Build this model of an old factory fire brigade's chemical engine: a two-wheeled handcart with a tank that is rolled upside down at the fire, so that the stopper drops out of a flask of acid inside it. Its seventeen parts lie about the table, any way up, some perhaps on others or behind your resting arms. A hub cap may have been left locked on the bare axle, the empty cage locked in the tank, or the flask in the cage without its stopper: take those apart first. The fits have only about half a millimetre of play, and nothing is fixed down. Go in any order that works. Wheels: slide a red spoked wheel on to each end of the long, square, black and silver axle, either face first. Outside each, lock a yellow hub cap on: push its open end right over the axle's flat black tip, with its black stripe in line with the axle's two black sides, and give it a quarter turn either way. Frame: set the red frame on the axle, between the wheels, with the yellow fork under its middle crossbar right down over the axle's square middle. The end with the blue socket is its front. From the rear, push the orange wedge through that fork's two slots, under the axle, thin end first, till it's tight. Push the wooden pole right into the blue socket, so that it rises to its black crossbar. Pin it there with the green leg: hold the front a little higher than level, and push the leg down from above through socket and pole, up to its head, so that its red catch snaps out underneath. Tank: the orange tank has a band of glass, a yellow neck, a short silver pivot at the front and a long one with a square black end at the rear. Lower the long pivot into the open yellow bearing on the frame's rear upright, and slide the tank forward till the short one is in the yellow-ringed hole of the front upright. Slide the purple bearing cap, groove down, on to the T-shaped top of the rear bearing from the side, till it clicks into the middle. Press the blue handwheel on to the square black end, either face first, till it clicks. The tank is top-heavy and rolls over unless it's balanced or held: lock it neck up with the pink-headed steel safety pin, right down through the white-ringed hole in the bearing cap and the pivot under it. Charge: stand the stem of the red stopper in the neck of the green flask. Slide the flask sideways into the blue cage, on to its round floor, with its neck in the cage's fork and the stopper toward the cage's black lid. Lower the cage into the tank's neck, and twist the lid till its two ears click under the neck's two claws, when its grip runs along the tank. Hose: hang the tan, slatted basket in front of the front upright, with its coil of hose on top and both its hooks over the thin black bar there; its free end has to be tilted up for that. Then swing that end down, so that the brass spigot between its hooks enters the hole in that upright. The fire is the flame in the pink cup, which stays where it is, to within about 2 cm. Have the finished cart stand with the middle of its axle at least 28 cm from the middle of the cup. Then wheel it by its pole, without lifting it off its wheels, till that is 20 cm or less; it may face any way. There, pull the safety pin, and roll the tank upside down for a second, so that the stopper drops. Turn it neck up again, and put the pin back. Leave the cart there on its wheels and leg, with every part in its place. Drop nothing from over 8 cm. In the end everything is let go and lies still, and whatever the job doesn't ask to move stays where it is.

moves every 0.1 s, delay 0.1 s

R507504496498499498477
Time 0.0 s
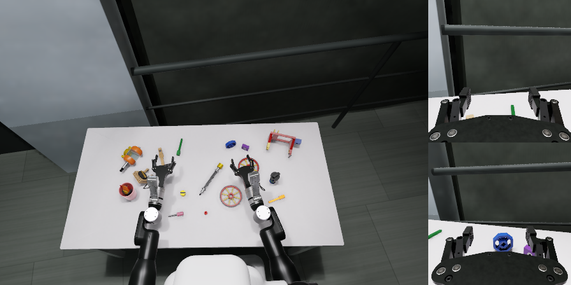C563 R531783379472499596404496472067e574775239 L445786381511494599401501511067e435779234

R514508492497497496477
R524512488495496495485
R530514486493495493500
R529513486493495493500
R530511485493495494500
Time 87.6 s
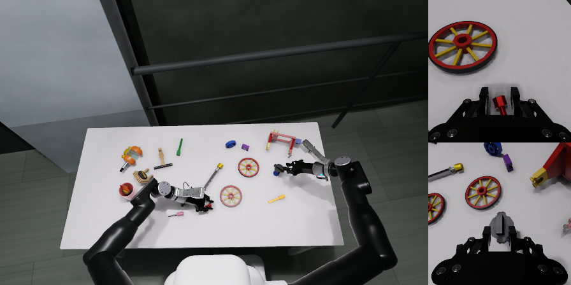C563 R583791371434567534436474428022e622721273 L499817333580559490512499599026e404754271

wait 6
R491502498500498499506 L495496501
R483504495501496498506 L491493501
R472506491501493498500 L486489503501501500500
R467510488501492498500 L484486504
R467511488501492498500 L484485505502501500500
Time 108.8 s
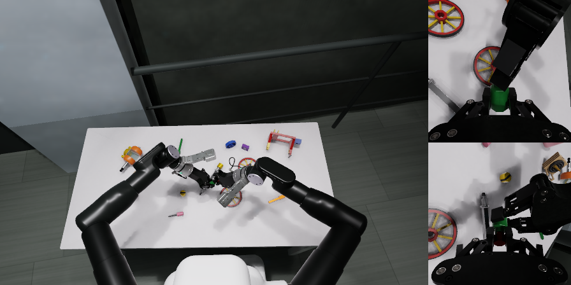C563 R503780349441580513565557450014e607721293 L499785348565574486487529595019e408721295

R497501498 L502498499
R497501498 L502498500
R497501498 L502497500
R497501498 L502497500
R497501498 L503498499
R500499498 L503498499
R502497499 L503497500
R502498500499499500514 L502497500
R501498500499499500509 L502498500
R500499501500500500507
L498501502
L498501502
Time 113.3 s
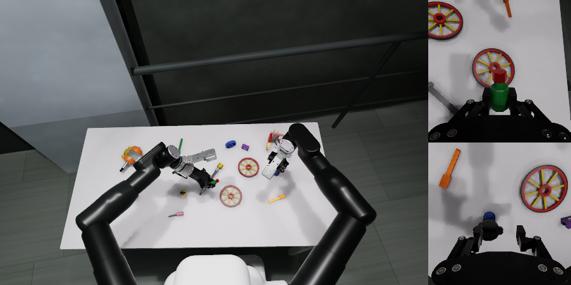C563 R571786371494600501576505436043e604703298 L500784348566574486488529595019e408721295

R515506504500501496500
R511506503500501497500
R508506501e495493504
R506505500499500499500e494491504
R505504501
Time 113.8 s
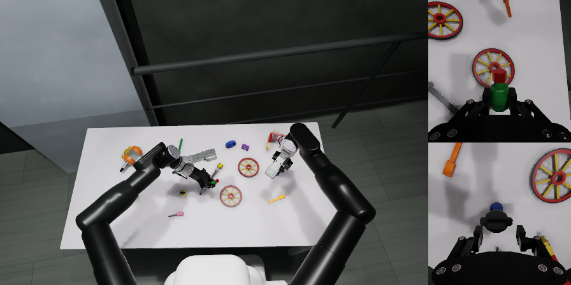C563 R577789372499600501576502435043e602701299 L500784348566574486488529595019e408721295

R501505501
R501508499
R502510499
R502507499e495495504
R501504498e496494503
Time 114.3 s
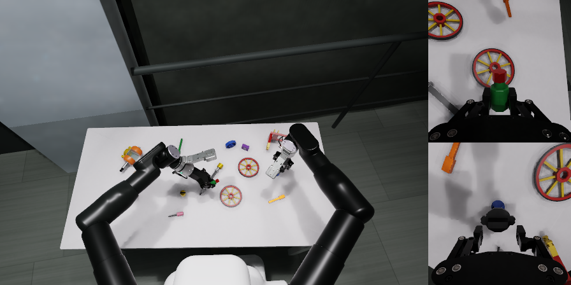C563 R577792373498600501576502435043e601700300 L500784348566574486488529595019e408721295

hold
hold
hold
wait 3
R499505500500500499500
R499509500
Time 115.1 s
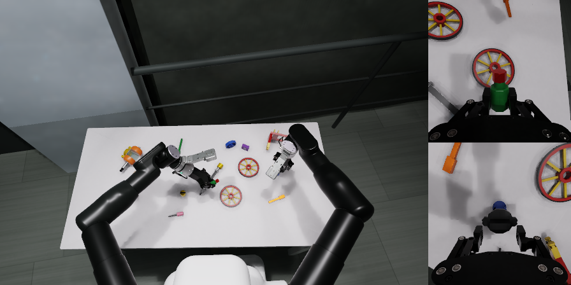C563 R577792373499600501576501435043e600700301 L500784348566574486488529595019e408721295

R500512500
R502512499
R502510499
R502509500e495500504
R502506500e495498503
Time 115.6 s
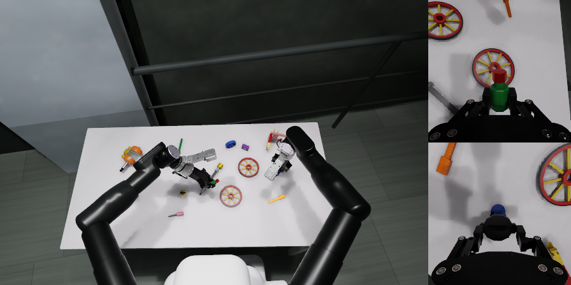C563 R576797373499600501576501435043e599701302 L500784348566574486488529595019e408721295

R503504500
R501505501
R501506501
R502505500499500499471
R502502500499501499471
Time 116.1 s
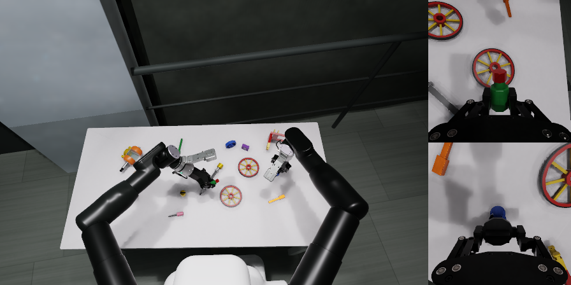C563 R577799373500600501576501435034e598701303 L500784348566574486488529595019e408721295

R502501499500501500481
R502501499500500500486
R502501499500500500485
R501501499500500500485
hold
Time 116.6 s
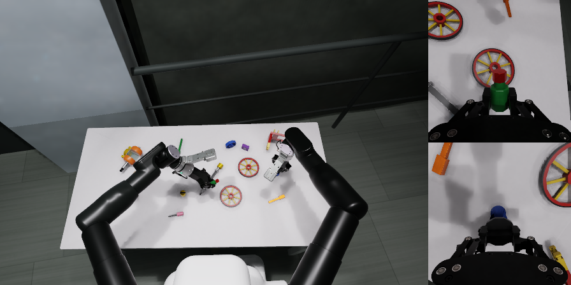C563 R577799373500600501576501435030e598701302 L500784348566574486488529595019e408721295

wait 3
R500495500 L496504504503501501490
R500488500 L491507508506502501490
R496477500500501501490 L483513514509503502490
R492468502 L477518519512504504490
R493474504501501502490 L483514514509503503490
R483478502500504506490 L483512511508504502490
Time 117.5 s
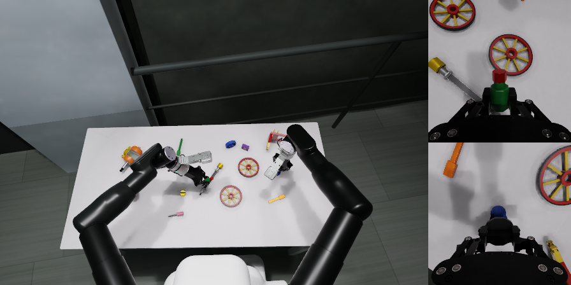C563 R576791372499600500575500434030e599697301 L492790354562578494493514599019e406721293

R474477498498507509490 L478515514511506503490
R476479500499506508490e498487500 L479514512509504503490
R474483501499507509490e497488500 L481513509508505503490
R469484499498508510490 L479515509509507504490
R471486499499506509490 L480514508508505504490
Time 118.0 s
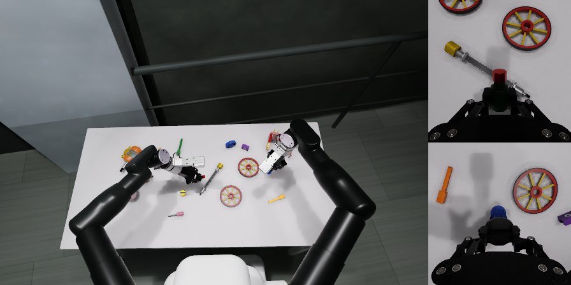C563 R563783370483599496564508424030e599694301 L482797360556583501504496600019e404721292

R469489498499507510490 L487515506506504503490
R465490497498509512490 L492518505505505502490
R471492497498507510490 L495517503503504502490
R471495497498507510490 L501514500
R466496497497509513490e500499500 L507511500
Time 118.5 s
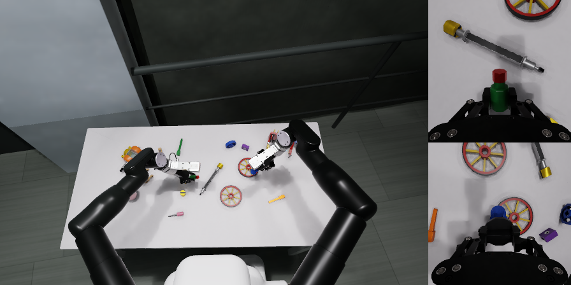C563 R548780368466594496551515415030e600694300 L477804362553585504510489599019e404722291

R472498497498507510490e499498500 L506510498
R475501497498507508490 L503506498
R465501497497509512490 L502502499
R472502496498507510490 L502501500
R473506495498507509490 L502501500
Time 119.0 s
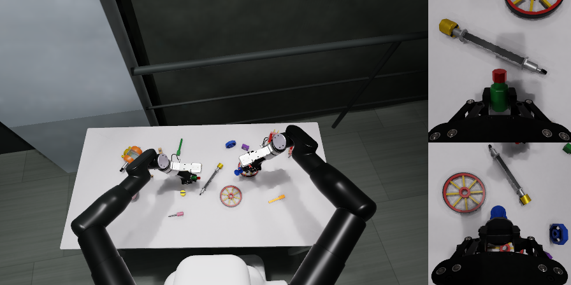C563 R534781366449586498535518408030e600697300 L478806362553585504510489599019e405723292

R467507496497509511490 L502501499
R471508495497507510490 L502501499
R472511495497506510490
R468513496497508511490
R470514495497507510490
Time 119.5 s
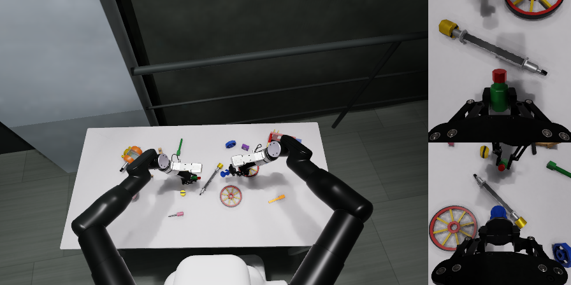C563 R519786365434575503517518403030e601703300 L479806362553585504510489599019e405723292

R471515494497507510490
R469517495497508511490
R469519494497507510490e496527500
R471519494497506509490e495528500
R475518495497506508490
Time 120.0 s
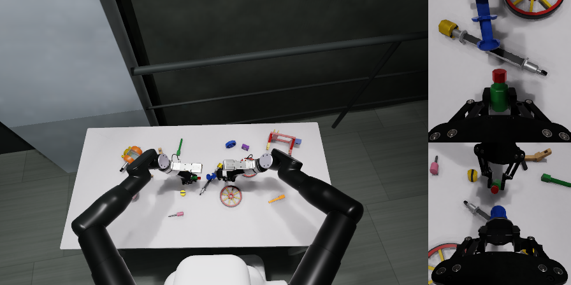C563 R505795362423564509501515401030e599713301 L479806362553585504510489599019e405724292

R480516496498505507490
R484511499499504506490
R486508500499503505490
R491504500499502503490
R493503500499501503490
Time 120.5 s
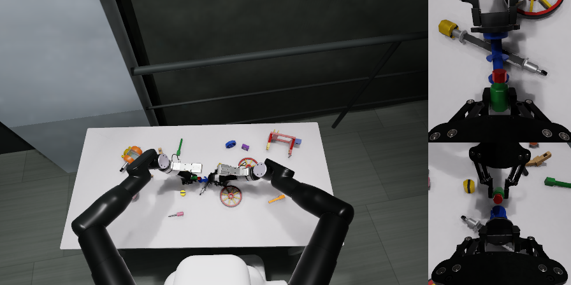C563 R499801360419557512494512401030e597721301 L479806362553585504510489599019e405724292

R493502502500502503490
R492503502500502502490
R492503501500502502490
R493502502500502503490
R493503501500501503490
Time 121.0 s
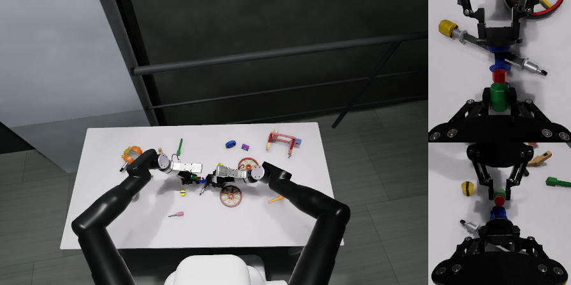C563 R496804360417555514490511401030e595724301 L479806362553585504510489599019e405724292

R495502502
R496499502
R498497502
R498497502
R498497502
R498497502
R499498502
R499498502
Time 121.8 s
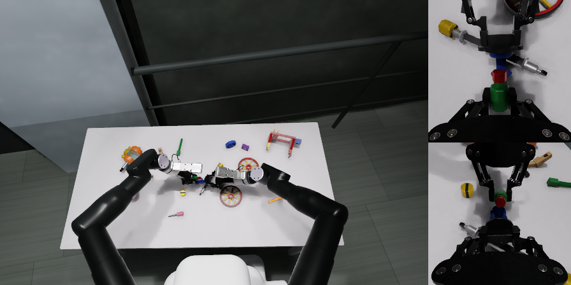C563 R495805360417554514490511401030e595725301 L479806362553585504510489599019e405724292

R499499501
R500499501
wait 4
L501502499501499500490
L502505498501497500490
L500504497
L499502498
hold
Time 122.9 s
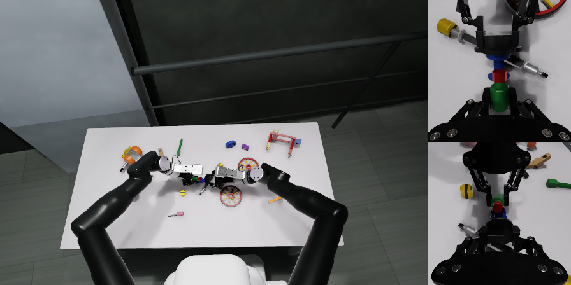C563 R495804361417553515490511401030e594725301 L479808361553585506508488599019e405724291

hold
L500501501
L501503501
L502504501
L503504500
L503504500
L503504500
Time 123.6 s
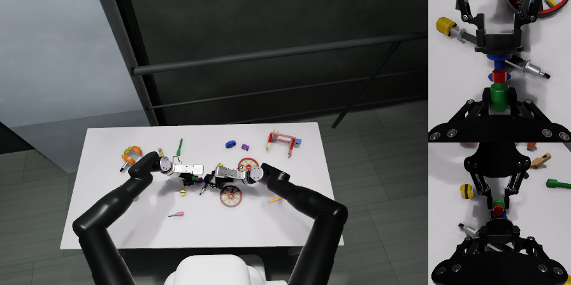C563 R495804361417553515490511401030e594725301 L480809362553585506508488599019e405725292

L503505500
L504507500
L504506500
L504506499
L504506500
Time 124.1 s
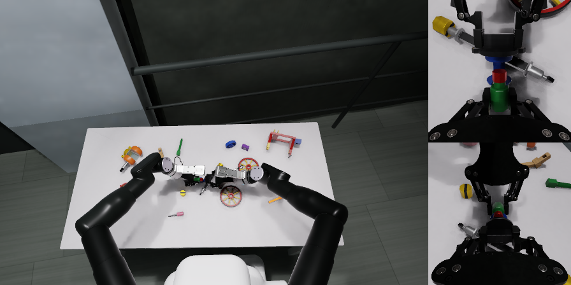C563 R495804361417553515490511401030e594725301 L482812362553585506507488599019e407726292

L504506500
L504504500
L503503500
L502502499
hold
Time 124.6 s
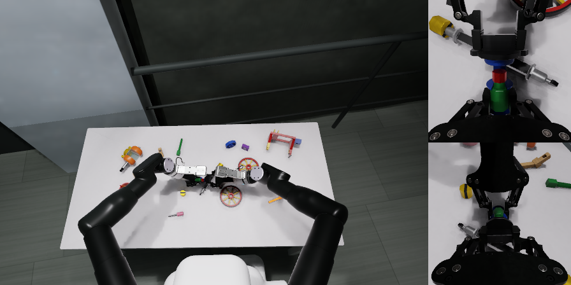C563 R495804361417553515490511401030e594725301 L483814362553585506507488599019e408727293

hold
hold
L501500500500500500514
L501500500500500500507
hold
hold
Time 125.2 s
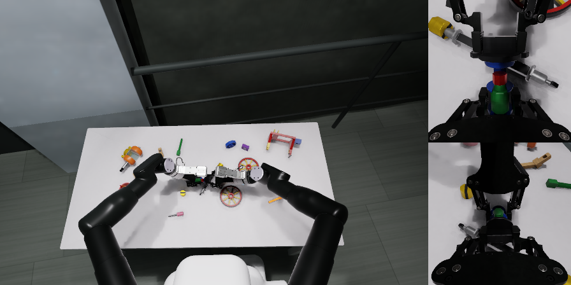C563 R495804361417553515490511401030e594725301 L483814362553585506507488599026e408727293

hold
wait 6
L497495500
R500500501 L494489499
L488479500
L484472501
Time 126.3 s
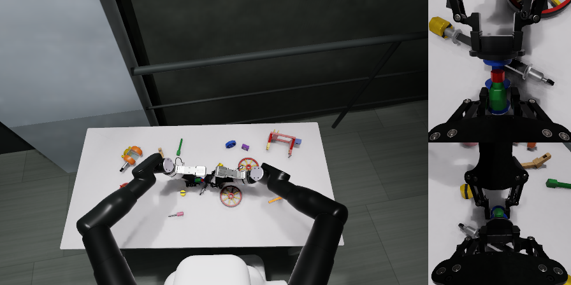C563 R495804361417553515490511401030e595724301 L481811361553585505508489599026e406726292

R500494500 L490476502500494499500
R502488500 L498483502500488499500
R513481501499499495490 L506492499499485499500
R524477503499497490490 L510495499499484499500
R520480505501498493490 L508499497499489499500
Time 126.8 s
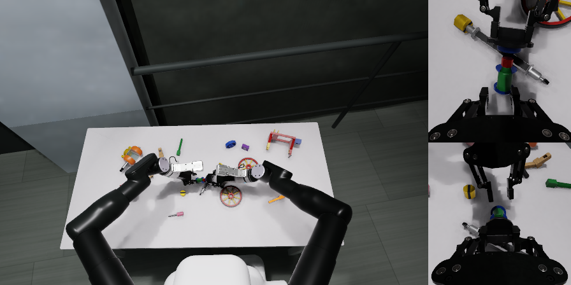C563 R499798360420559512493510401030e597720301 L480804362551585516486490598026e401724289

R523485505501498492490 L508499497499491498500
R531490501499497488490 L507499500499488499500
R534486505500497487490 L509499499499488499500
R534486505499498487490 L510499498498488499500
R536487504499498486490 L510499498498487498500
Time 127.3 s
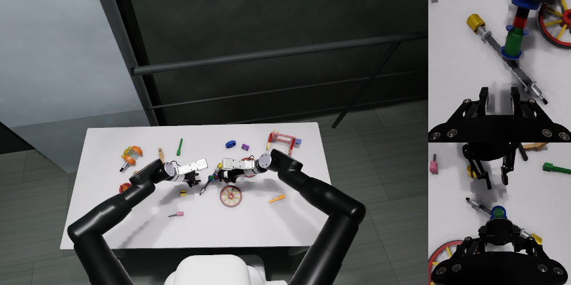C563 R513792362432573507499509400030e602709300 L483804362547585524465492594026e401729287

R534488505500499487490e507486495 L510498498499488498500e503518495
R534490505499500487490e506489495 L510499498499488499500
R535491504498500487490 L512499498498487498500
R534491505499500488490 L511499497498488498500
R536493506499502488490 L510499498499488498500
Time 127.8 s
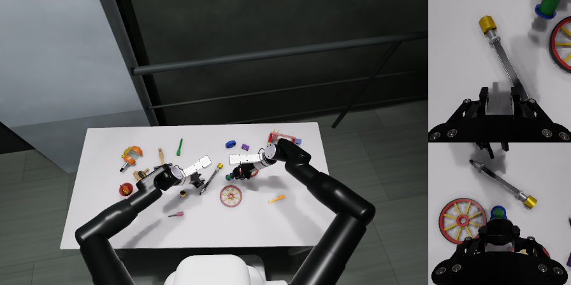C563 R530788363451587504503507400030e604702298 L487804362542585533444495583026e404737285

R538495505499503487490 L511499498499488498500
R537496505499502487490 L511499497498488498500e511515499
R537497505498503487490 L510499498498488499500e512513500
R538499505498504487490 L509499500499488499500
R536499505499504487490 L511499498499488498500
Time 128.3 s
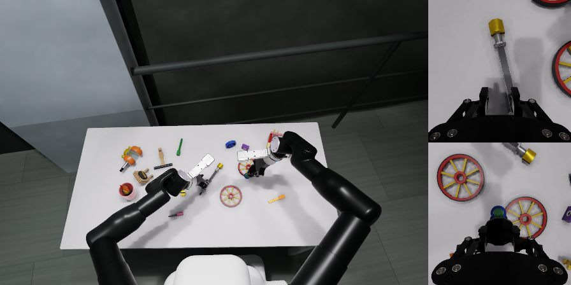C563 R549786365472596503499503400030e604696298 L491804362534585540427497568026e409745284

R537501505499505487490 L510504498498489498500
R537502504498505488490 L510506499498491498500e509503504
R536503503498505489490 L507508500499492499500e505495507
R523501503499504493490 L501503504501495501500
R518505503500503494490 L502504503
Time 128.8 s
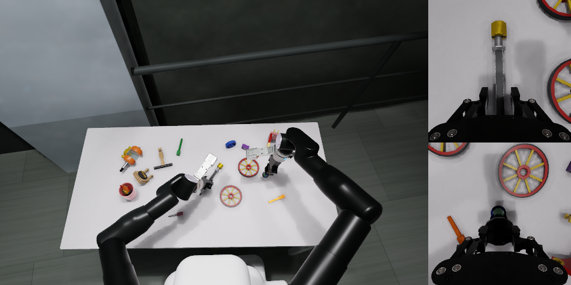C563 R565787367491600502492501400030e602693298 L494807361529585544417500556026e414749285

R518508502500503494490 L502505503e499491506
R519509501499504494490 L501506502e498489507
R516508501499503495490 L498504504
R513507500499502496490 L499503503500499500500
R510506500499502497490 L500502502
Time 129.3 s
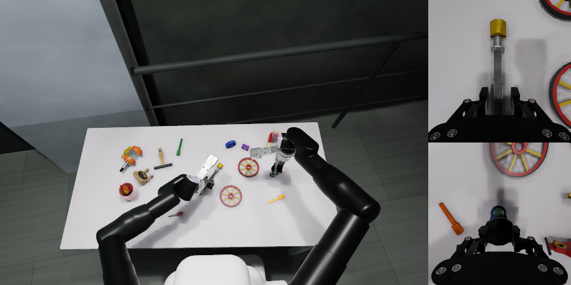C563 R572790369499600502487502401030e601694299 L495810362529585544417500555026e414747286

R506507500 Le498491506
R504508499 Le497489506
R504509499 L497498504
R505509500 L498498503
R504509500500501498490 L498499502
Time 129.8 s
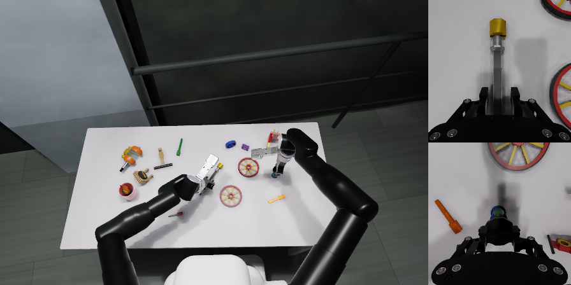C563 R574793369500600501486501401030e601695300 L495810362529585544416500555026e414745288

R503506499e496498502
R502503499 Le499494503
Le499494503
hold
hold
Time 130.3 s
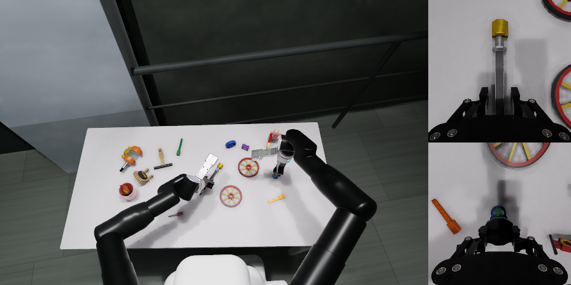C563 R574795368501600501485502401030e600695300 L495810362529585544416500555026e414744288

hold
hold
hold
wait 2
R500503500
R499506500500499500490
